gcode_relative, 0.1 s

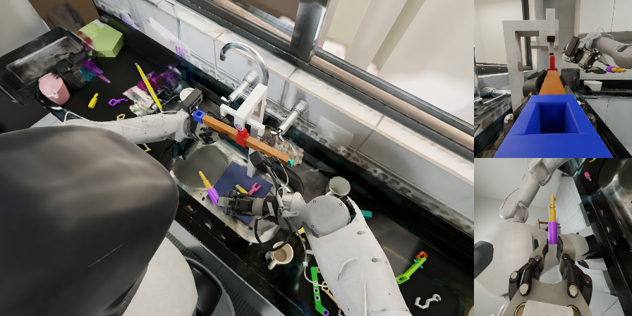R 279 -27 316, -36 86 -37, 44 -19 -88, 17. L 451 101 291, 7 -82 56, -100 -8 0, 19. Camera 149 -174 931, 35 28 -89, 62 -78 0

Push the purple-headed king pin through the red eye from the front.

T1 G91 G1 X0.6 Y4.6 Z4.4 A3.0 B2.1 C-2.1 S0.0
T2 G91 G1 X0.0 Y0.0 Z0.0 A0.0 B0.0 C0.0 S7.6
